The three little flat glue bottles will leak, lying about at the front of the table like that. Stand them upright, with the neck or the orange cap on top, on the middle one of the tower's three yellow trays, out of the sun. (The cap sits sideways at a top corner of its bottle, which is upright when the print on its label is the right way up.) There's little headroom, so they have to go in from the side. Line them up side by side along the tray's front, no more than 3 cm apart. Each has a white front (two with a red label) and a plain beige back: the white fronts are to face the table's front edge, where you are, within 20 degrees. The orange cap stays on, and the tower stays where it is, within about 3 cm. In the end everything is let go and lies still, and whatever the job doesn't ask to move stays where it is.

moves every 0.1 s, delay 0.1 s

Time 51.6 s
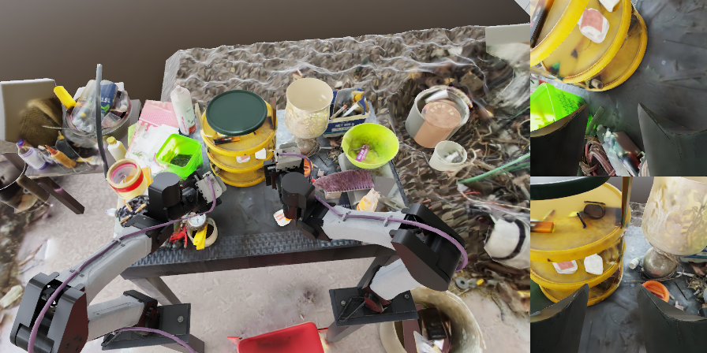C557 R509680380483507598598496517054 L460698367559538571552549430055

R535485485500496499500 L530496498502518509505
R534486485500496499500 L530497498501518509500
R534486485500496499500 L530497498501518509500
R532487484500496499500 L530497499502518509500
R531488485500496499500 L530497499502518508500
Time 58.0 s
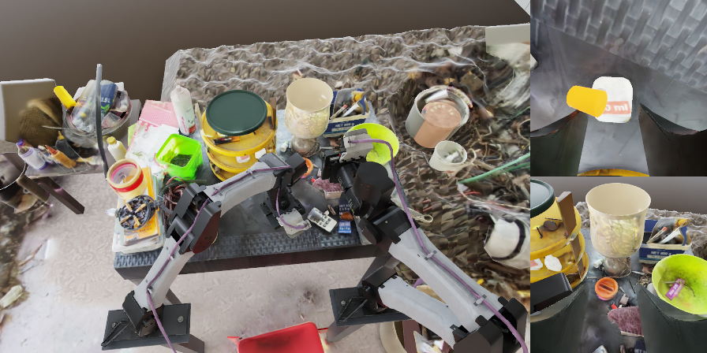C557 R541661372481507598598496519054 L509731358521595478413508451055

hold
hold
L500500500500500500470
L500500500500500500470
L500500500500500500484
L500500500500500500487
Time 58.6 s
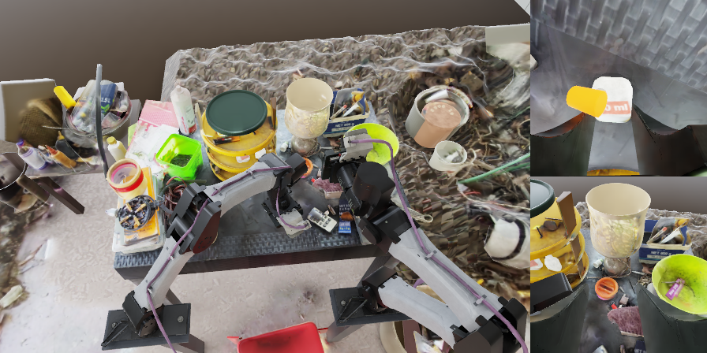C557 R541661372481507598598496519054 L509731358521595478413508451039

L500500500500500500487
L500500500500500500487
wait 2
L496482503
L493464506500499499490
L494460511503494494490
L499462518507489487490
L491466514506483485490
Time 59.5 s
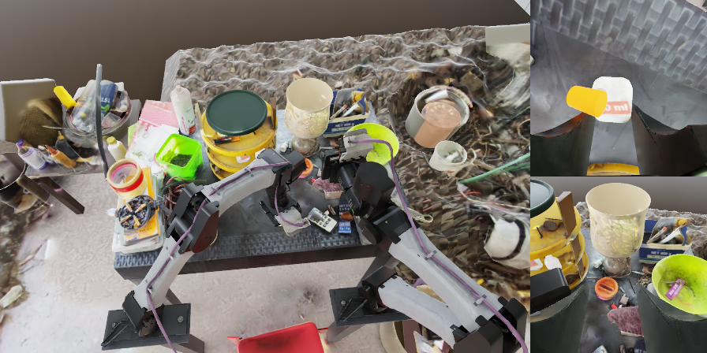C557 R541661372481507598598496519054 L506727357520595476414505450039

L487463509505479483490
L488462507505478481490
L488465504504477481490
L487468503502476482490
L486470502501476483490
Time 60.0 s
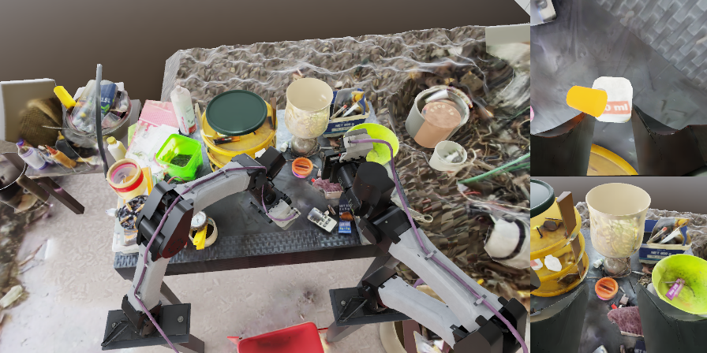C557 R541661372481507598598496519054 L502724361543590490431526432039

L486470504501476482490
L486470504502476482490
L485471504502476482490
L485472504501476482490
L485472505501476482490
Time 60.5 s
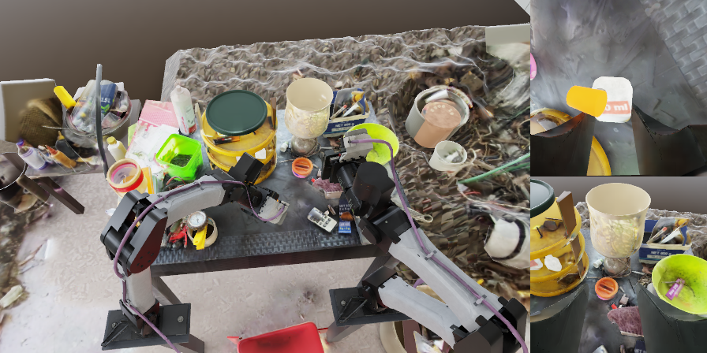C557 R541661372481507598598496519054 L497721362561579509460541418039

L485473505501476482490
L484473505501476482490
L483474506501475482490
L482475508502474483490
L481476510502473483490
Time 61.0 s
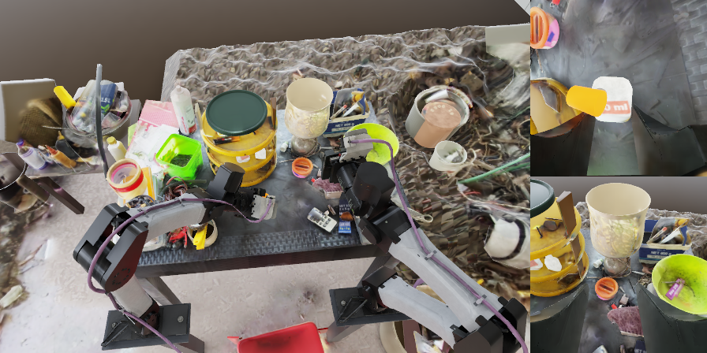C557 R541661372481507598598496519054 L493717362572563528492548412039

L480476511502473483490
L478476512502473483490
L478476512502472483490
L478475512503472483490
L478475513503472482490
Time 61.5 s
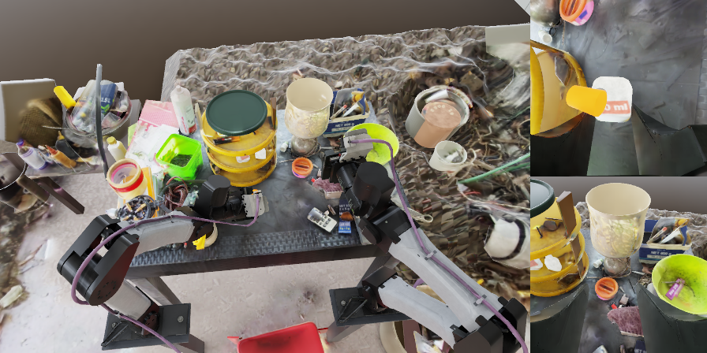C557 R541661372481507598598496519054 L488715364572548550526548416039

L478475512503472482490
L478476512503472481490
L478475512504472481490
L479475511504472481490
L479475510504472481490
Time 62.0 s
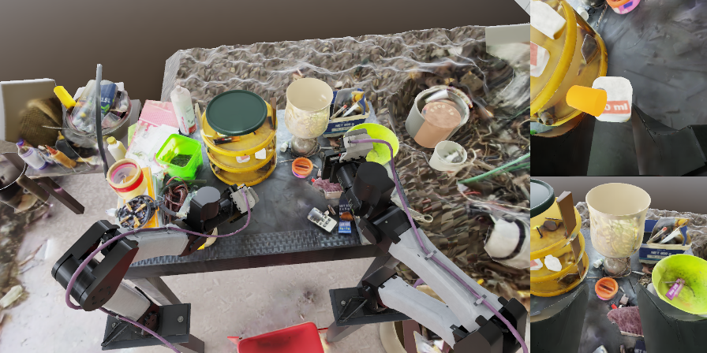C557 R541661372481507598598496519054 L481713367563533570558541429039

L478475510505472481490
L476475510505472480490
L475478509504472480490
L475480509504472480490
L476482509504471481490
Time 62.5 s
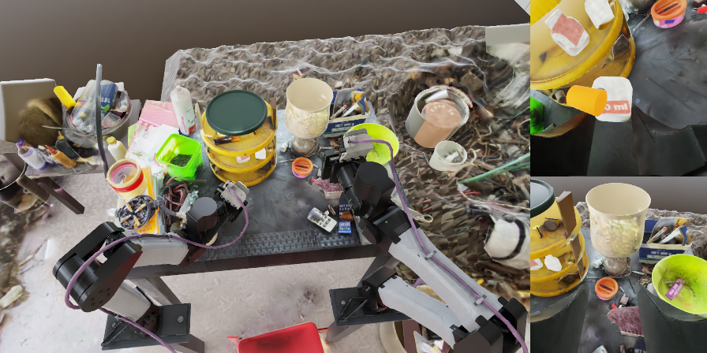C557 R541661372481507598598496519054 L476708369546518587582529451039

L475486508503471481490
L474488508503471481490
L473487509503472481490
L478488512503477486490
L485487515503482489490
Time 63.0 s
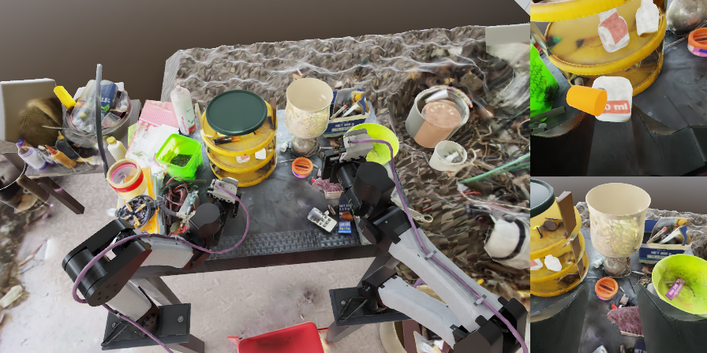C557 R541661372481507598598496519054 L470706371522509597596514477039

L492484517504487491490
L496478518505490492490
L497476517506491492490
L497477517506492493490
L496479518505492493490
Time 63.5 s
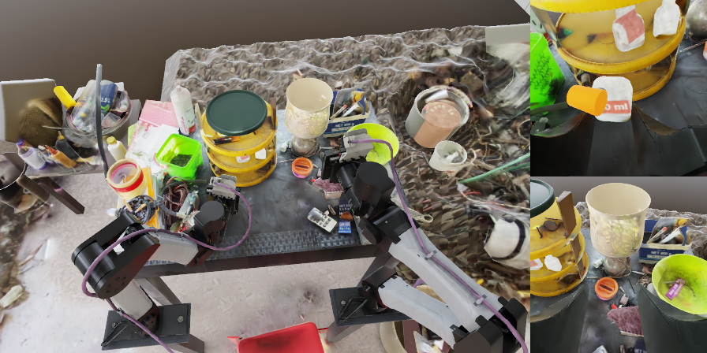C557 R541661372481507598598496519054 L469707374513510599598510486039

L495478518505492493490
L495478515506492493490
L495480511505493494490
L495481509505494495490
L496480509505494494490
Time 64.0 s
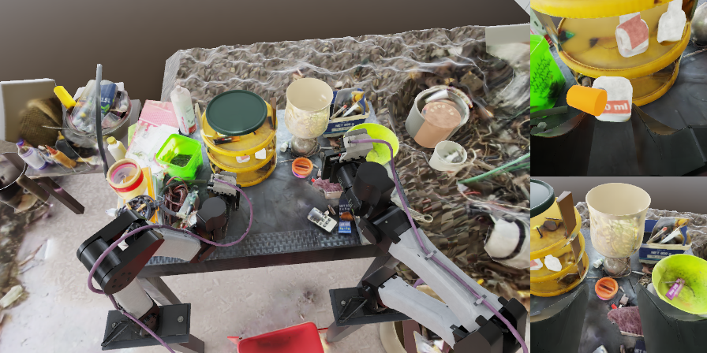C557 R541661372481507598598496519054 L469707377511509599599509488039

L496480509505494495490
L495480509505494495490
L496483507504495495490
L496489504502496497490
L498492502502498498490
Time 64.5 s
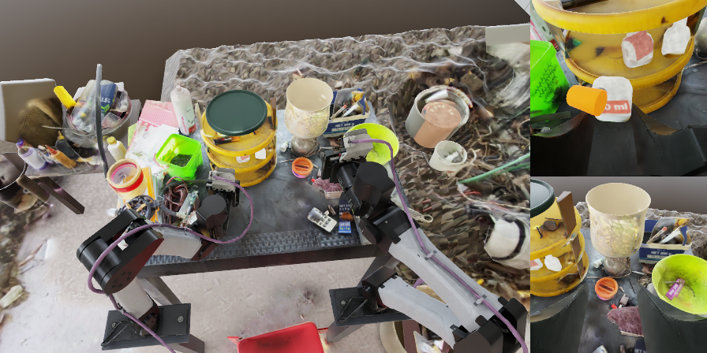C557 R541661372481507598598496519054 L469703379507506600600506492039

L499494501
L500495500
L501496500
L501496500
L501497500
L501497500
L501497500
L501497500
L501498500
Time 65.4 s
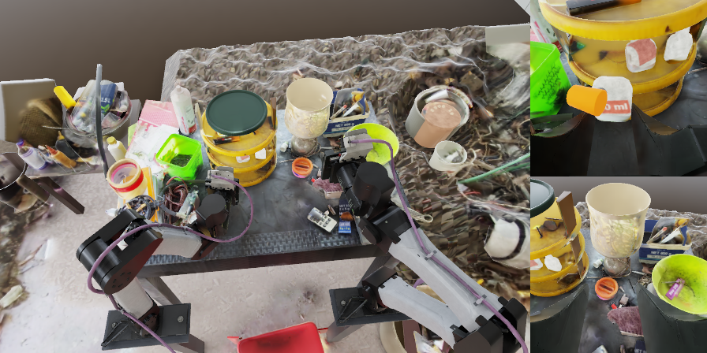C557 R541661372481507598598496519054 L468702379506504600600505494039

hold
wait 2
L496501509500499500490
L492502518500497500490
L493504516
L499511508
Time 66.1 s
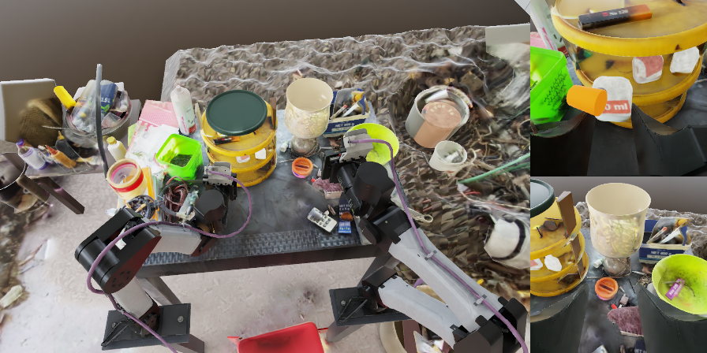C557 R541661372481507598598496519054 L466699383502502600600503498039

L503517502497502503490
L503516501497502503490
L503515501497502503490
L502516501497502503490
L501513510498500502490
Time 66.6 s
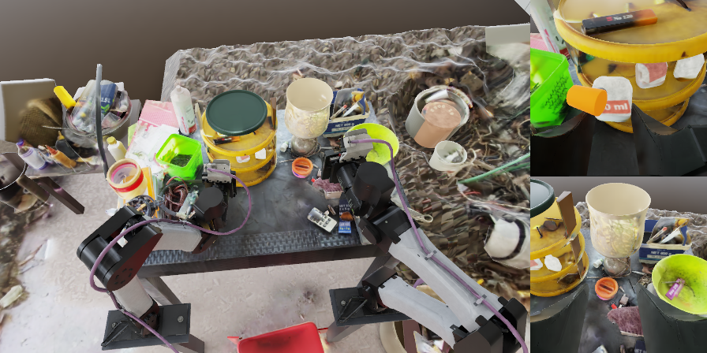C557 R541661372481507598598496519054 L466700384502502600600503498039

L499507519499498501490
L498502525500496500490
L498499526501496499490
L499502517
L499505514500498500490
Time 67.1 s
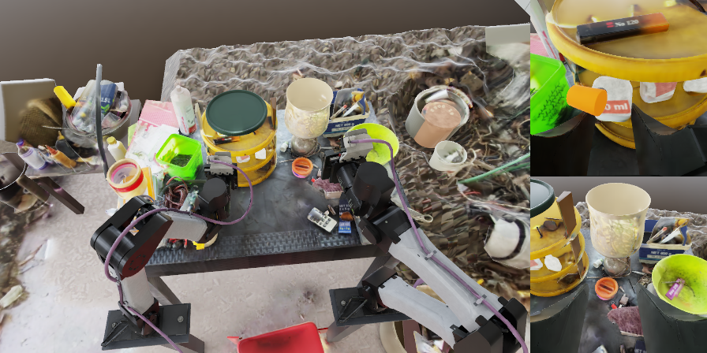C557 R541661372481507598598496519054 L466701392498501600600503502039

L499504513500498500490
L499503511
L499502510
L500502509500498500490
L500503509
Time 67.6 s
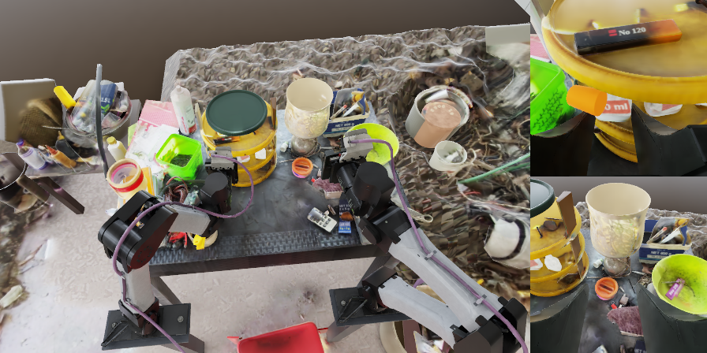C557 R541661372481507598598496519054 L465702397496501600600502504039

L500503507
L498505507
L498506507
L499508507499498501490
L500506504
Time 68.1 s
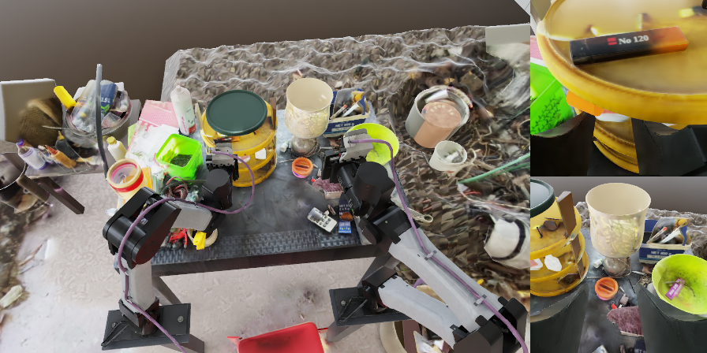C557 R541661372481507598598496519054 L465702400494501600600502506039

L500504502
L499502500
hold
L499502500
hold
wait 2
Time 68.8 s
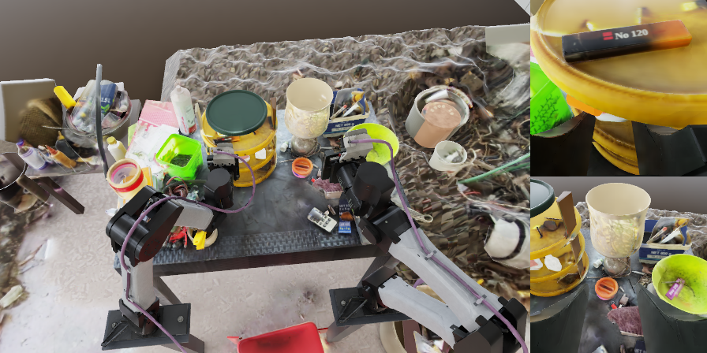C557 R541661372481507598598496519054 L465704401494501600600502506039

hold
hold
L500500500500500500514
L500500500500500500513
L500500500500500500510
hold
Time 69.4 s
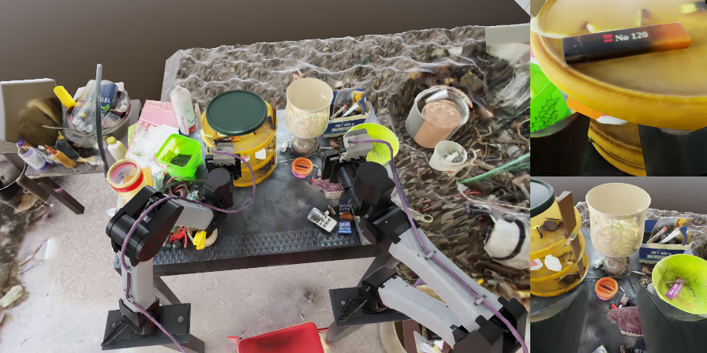C557 R541661372481507598598496519054 L465703401494501600600502506050

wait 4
L501500493499501500500
L502498486499502500500
L503497476499504501500
L503495468499505501500
L503491474500504500500
